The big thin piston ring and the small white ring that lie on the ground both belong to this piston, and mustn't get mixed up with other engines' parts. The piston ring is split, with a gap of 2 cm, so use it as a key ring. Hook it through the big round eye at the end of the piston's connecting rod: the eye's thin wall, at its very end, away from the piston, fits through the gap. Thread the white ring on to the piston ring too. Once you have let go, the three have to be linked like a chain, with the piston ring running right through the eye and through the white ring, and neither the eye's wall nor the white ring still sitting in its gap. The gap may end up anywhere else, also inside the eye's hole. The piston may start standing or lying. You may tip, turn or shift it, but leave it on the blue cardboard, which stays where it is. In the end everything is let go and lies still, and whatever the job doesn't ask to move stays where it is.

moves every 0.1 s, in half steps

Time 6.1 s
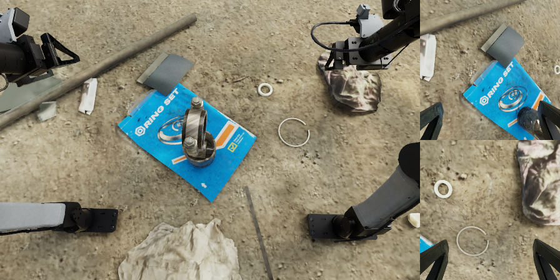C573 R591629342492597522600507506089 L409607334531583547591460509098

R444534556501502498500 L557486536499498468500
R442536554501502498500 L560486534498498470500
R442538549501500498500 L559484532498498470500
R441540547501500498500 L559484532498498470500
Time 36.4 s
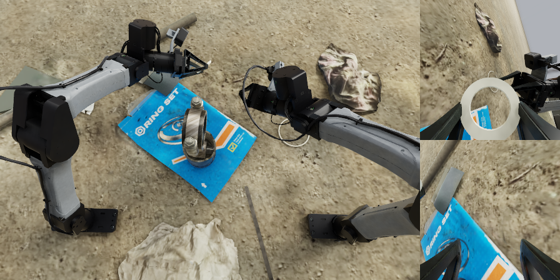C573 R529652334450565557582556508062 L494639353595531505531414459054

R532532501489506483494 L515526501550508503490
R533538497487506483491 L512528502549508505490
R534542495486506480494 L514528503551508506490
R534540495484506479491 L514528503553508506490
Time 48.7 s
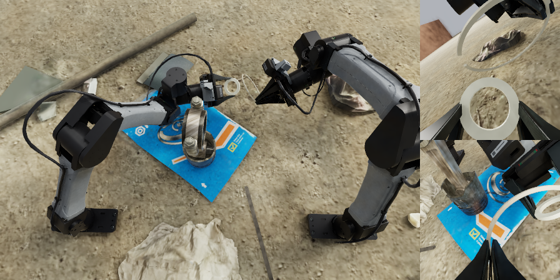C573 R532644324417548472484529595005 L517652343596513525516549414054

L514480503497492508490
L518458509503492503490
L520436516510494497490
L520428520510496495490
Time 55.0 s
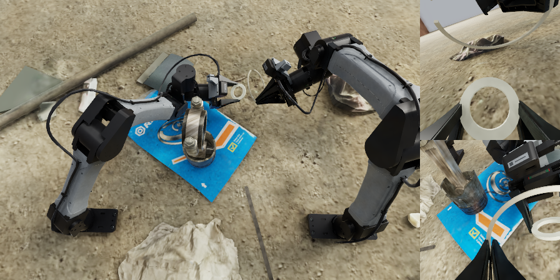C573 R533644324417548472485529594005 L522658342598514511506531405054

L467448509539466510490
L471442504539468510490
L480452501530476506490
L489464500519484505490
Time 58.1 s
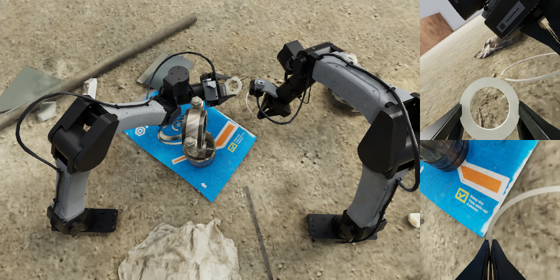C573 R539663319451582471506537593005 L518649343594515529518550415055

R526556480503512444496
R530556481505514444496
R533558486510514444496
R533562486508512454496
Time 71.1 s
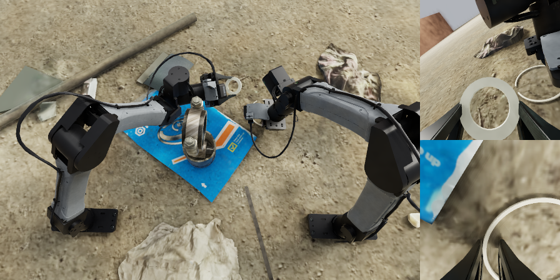C573 R548681322484599501497499600019 L518650343594515529518550415055

R502514482492498499500
R502514482492498499500
R502514482492498499500
R499504485491510495500
R498494487491522490500
R496492492490532486500
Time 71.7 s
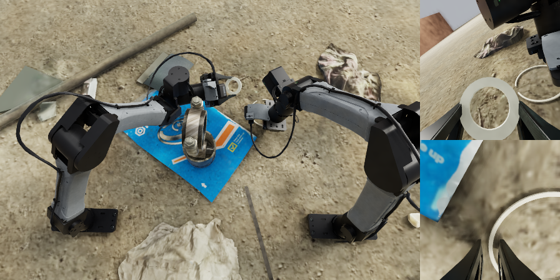C573 R549681320486599497503503600019 L518650343594515529518550415055

R491490507497538484500
R488492510503528486500
R490494509505516491500
R491498507504508495500
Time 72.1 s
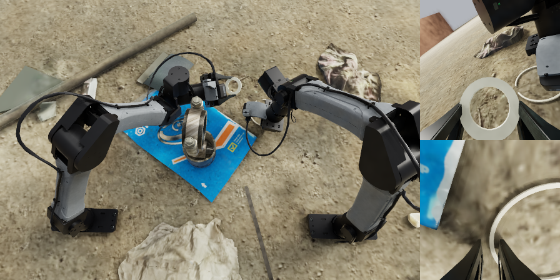C573 R549681320491600497516505599019 L518650343594515529518550415055

R492502505503504497500
R492506504
R494510500
R494510498
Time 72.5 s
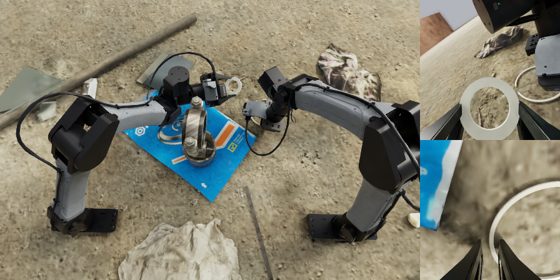C573 R549681320491600497518505598019 L518650343594515529518550415055

R494510498
R494510498
R494510498
R494510498
R494510498
R494510498501498496481
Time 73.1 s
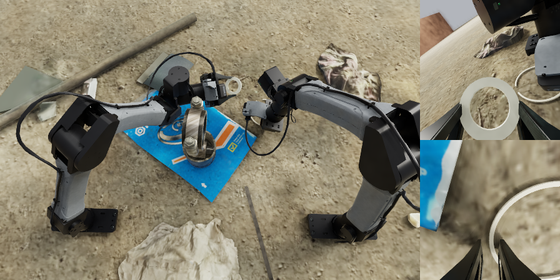C573 R549681320491600498518504598012 L518650343594515529518550415055

R494510498502498494481
R495510492499498496495
R495510492
R495510490
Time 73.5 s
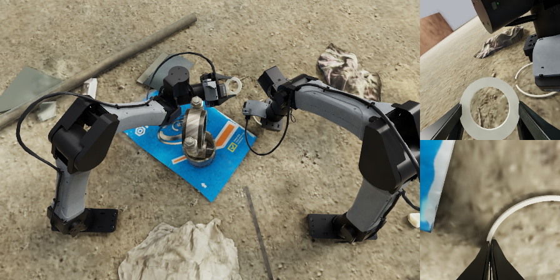C573 R549681321492600499518503598003 L518650343594515529518550415055

R495510490
R495510490
R495510490
R495510490
R495510490
R495510490
R495510490
R495510490
R495510490
R495510490
R495510490
R495510490
R495510490
R495510490
R493494489496494499498
R491478488496492501498
R484456492491484512498
R476434496487476523498
R464424510491470537498 L502500501500502500490
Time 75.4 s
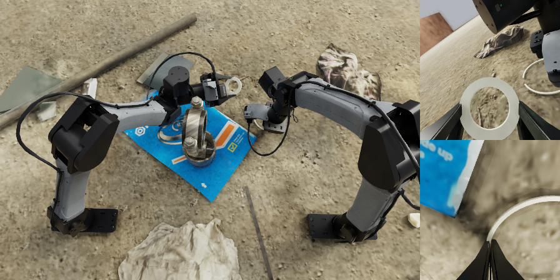C573 R550679315492599487512514598003 L518650343594515529518550415055

R458418527496468547498
R457416531500468553498 L502498501499504497490
R457416529501468556498
R458414527503468556498
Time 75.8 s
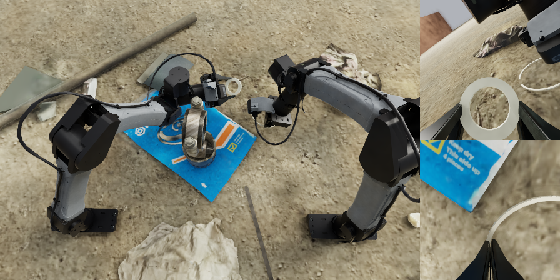C573 R547672316475594476497524597003 L518651342594516529518549415055

R460412528506468560498 L504492501
R461408531510470561498 L504488501
R465404532512472562498 L503488503
R466398535515474563498 L504492501499502496490
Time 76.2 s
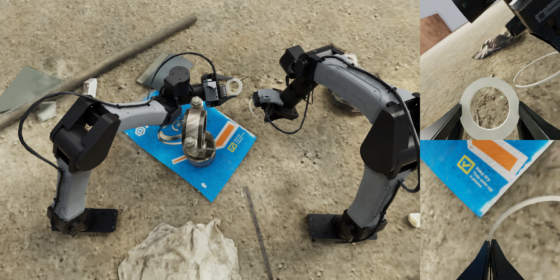C573 R545665318457584468481526595003 L518650342595514527517549415055

R468396535517476564498 L502496501
R470394536521480565498 L502500501
R470394536525482566498 L502502501498502499490
R467396533527484565498
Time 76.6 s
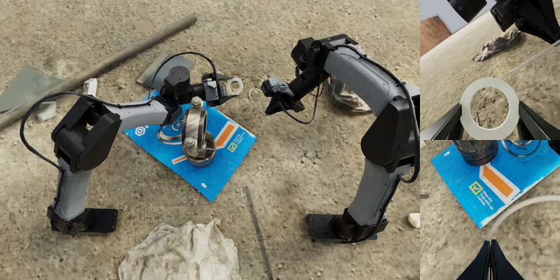C573 R543655321439571465468518593003 L519649342596513526517548414055

R464402529528488563498
R468418524525490549498
R466436517522494540498
R466452513521496531498 L501502498500502500490
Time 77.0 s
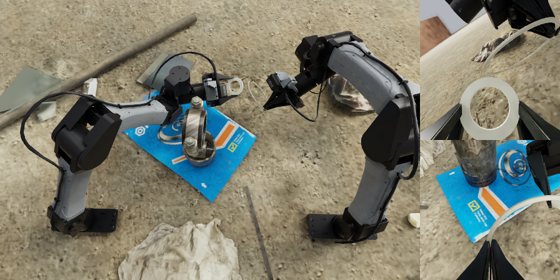C573 R539650323427560466462506592003 L519649342596513526516548414055

R466460507516498525498 L500500500
R473464499512498519498 L502500501
R474464497512498515498
R472464494510498512498
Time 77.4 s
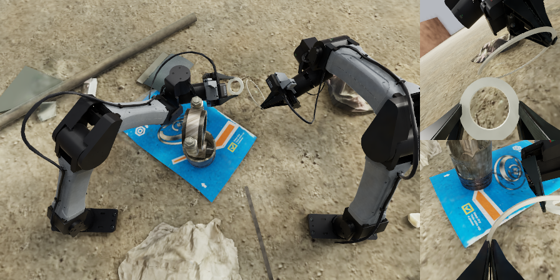C573 R538651324424557468462502593003 L519649342596513525516548414055

R471464492509498512498 L501502498498502499490
R469464491509498512498
R472460494511498510498
R476454496509498510498
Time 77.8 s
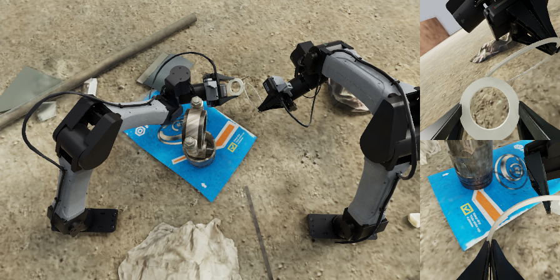C573 R536654323424556468462502592003 L519649342596513524515548413055

R478448496511498510498
R480448497511498510498
R480448497511498510498
R480448497511498510498
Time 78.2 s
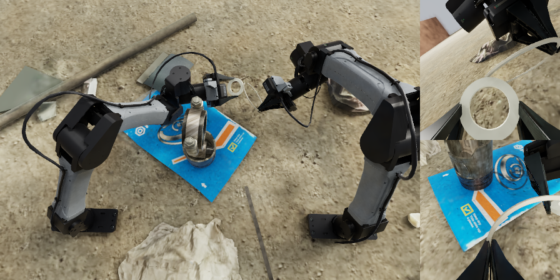C573 R535654323424556468462502593003 L519649342596513524515547413055

R480450497511498510498
R485458499510498508498
R495476502505500504498
R502492507
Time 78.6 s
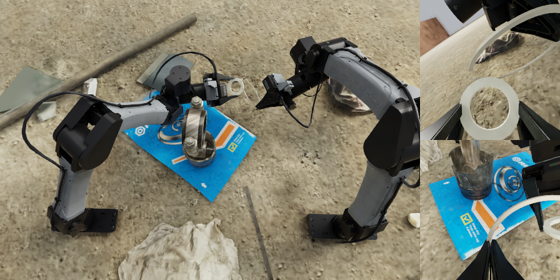C573 R533648322422554469461497592003 L520649342596513524515548413055

R502498507
R502498507
R502498507
R502498507
R502500505
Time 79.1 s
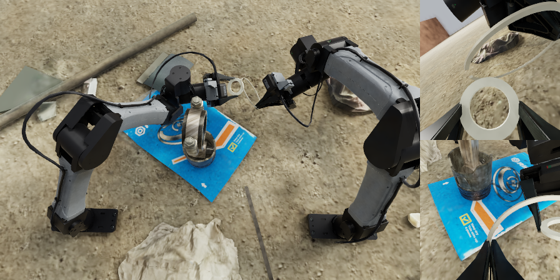C573 R533647322422554469461496592003 L520649342596513524515548413055

R503504503
R503504503
R504504501
R502504501
R502504501
R502504501
R502504501
R500504500
R500504500
R500504500 L500498500
R502504501 L500494500
R502504501 L501492503
L503488503
L505486504
L507484505
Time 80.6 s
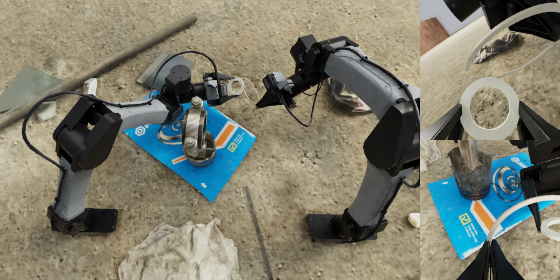C573 R533647322422555470461496592003 L520649342596513524515547413055

L509484505
L509484505
L508488503
L504492499
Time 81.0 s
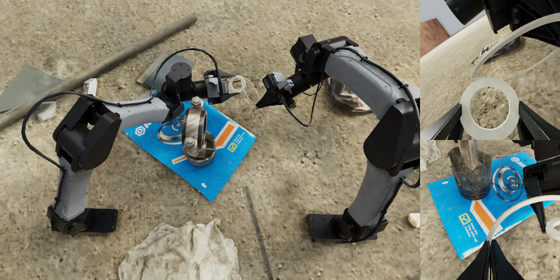C573 R533647322422555470461496592003 L521647343596512524515548414055

L504496499
L503496499
L502496501
L502496501
L502494501
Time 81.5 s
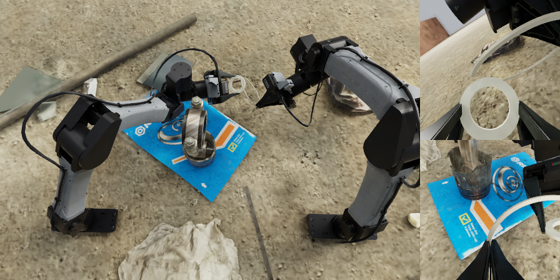C573 R533647322422555470461496592003 L521647343596513524515547413055

L502492501
L502494501
L501494503
L499494502
L499496502
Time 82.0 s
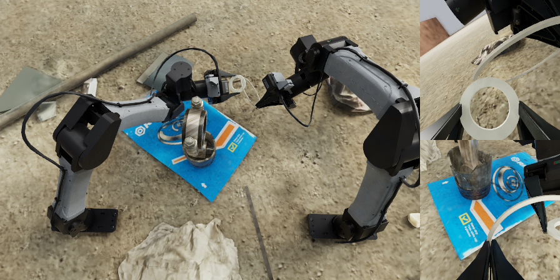C573 R533648322422555470461496592003 L521647343596513524515547413055

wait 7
L502496501
L504494501
L506490502
L509486505
L511484506
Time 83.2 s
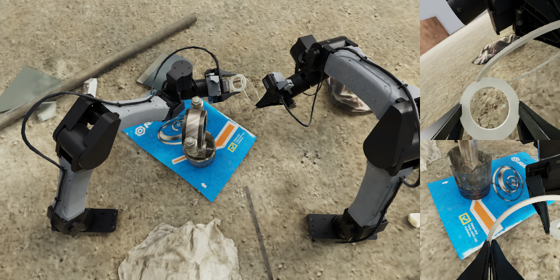C573 R533648322422555470461496592003 L521646344596513524515547413055

L511484504
L514486503
L516488504
L520486503
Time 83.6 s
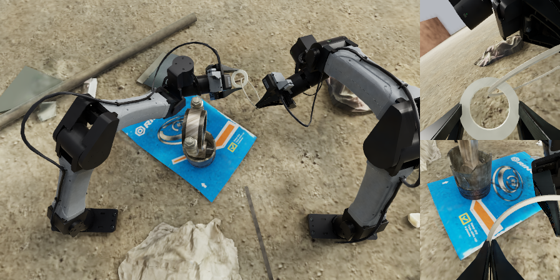C573 R533648322422555470461496592003 L522643346596513525516548414055

L521488501
L522504499498502499490
L521520501
L521534501494504500490
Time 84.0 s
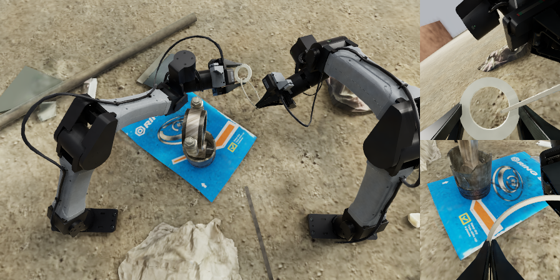C573 R533648322422555470461496592003 L524638347596510525517549414055

L521550501489506500490
L520554497487510502490
L521550495485512501490
L520544490483516500490
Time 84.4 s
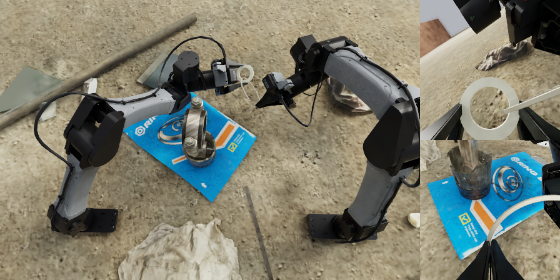C573 R533648322422555470461496592003 L527642349597510523516545412055

L519542488481518500490
L517544487479520499490
L516546486477520498490
L514546486477522498490
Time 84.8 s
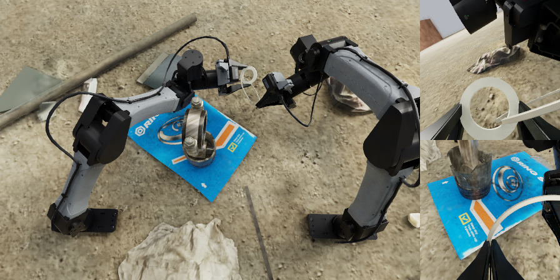C573 R533648323422555470461496592003 L530644348598509516511538408055

L512546483475522497490
L512544483475522497490
L508544484475522499490
L507542486475522499490
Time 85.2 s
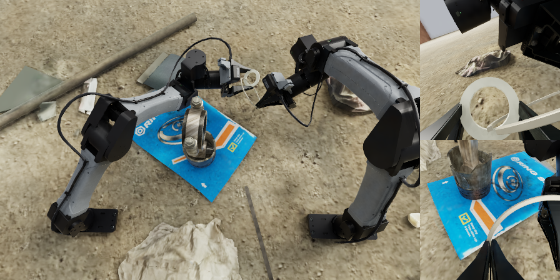C573 R533648323422555470461496592003 L532645347599508508505529405055

L505540487477522498490
L505540487477522498490
L504540484477522498490
L504538484475522497490
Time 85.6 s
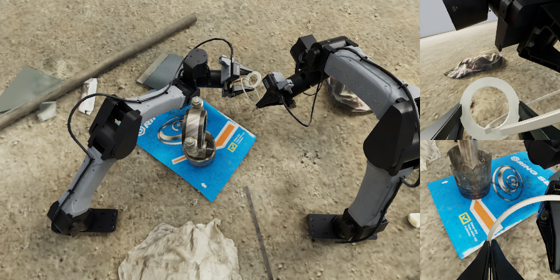C573 R533648323422555470461496592003 L534647346600505498497519402055

L504536484475522497490
L501536485477522498490
L501534485477522498490
L501534485477522498490
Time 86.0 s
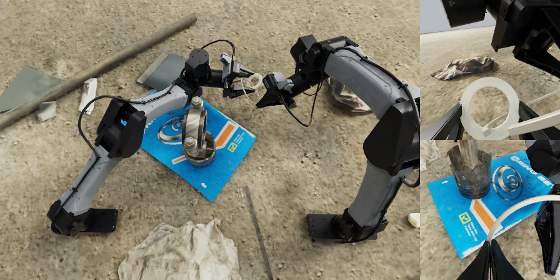C573 R533648323422555470461496592003 L535648346599502489489509401055

L501534485477522498490
L499534485483516500490
L497532486487512502490
L495530490493508502490
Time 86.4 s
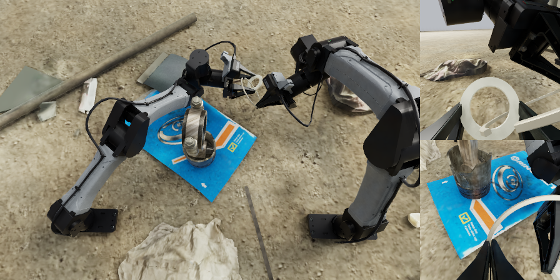C573 R533648323422555470461496592003 L535649345599500484484503401055

L496530492495506502490
L496532492497506503490
L496532494497506501490
L498528495
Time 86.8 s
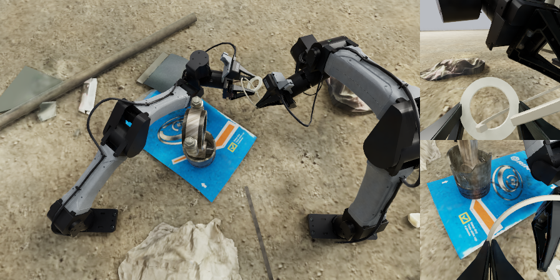C573 R533648323422555470461496592003 L535651344598499482482501402055

L496522499
L497508501
L499498502
L499496504
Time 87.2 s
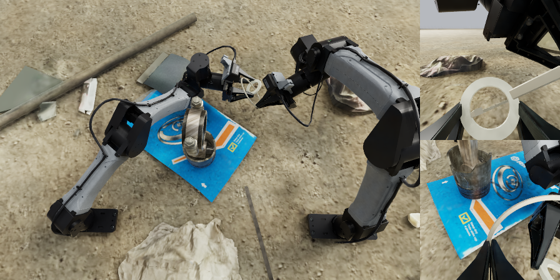C573 R533648323422555470461496592003 L535653344598500481481500402055

L499498504
hold
hold
L499498502500500500518
L499500502500500500519
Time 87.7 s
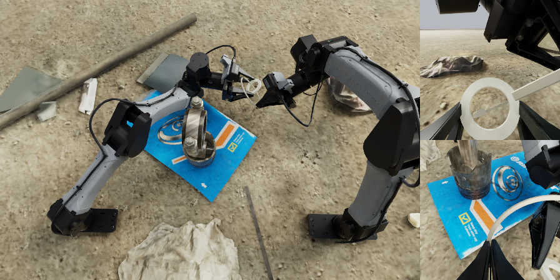C573 R533648323422555470461496592003 L535652344598500481481501402063

L500500500500500500516
L500504500
L500504500
hold
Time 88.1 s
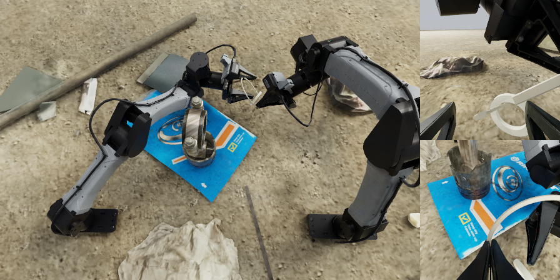C573 R533648323422555470461496592003 L535652344598499481481501402072

L491504501
L484504503
L473504505
L463506503
